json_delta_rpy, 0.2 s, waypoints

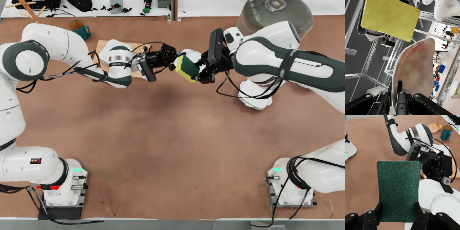R 351 -71 347, 12 70 -71, 99 -16 1, 54. L 468 -33 293, -14 -91 38, -38 -31 -87, 10. Camera -92 7 1032, 36 1 -93, 0 -100 -1

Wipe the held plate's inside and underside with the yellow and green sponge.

{"right": {"position": {"x": -1.1, "y": -1.8, "z": -1.0}, "rotation": {"roll": -0.1, "pitch": 0.3, "yaw": 0.0}, "grip": 0.15}, "left": {"position": {"x": -2.0, "y": 0.0, "z": -1.8}, "rotation": {"roll": 0.5, "pitch": -0.4, "yaw": -0.2}, "grip": 0.00}}
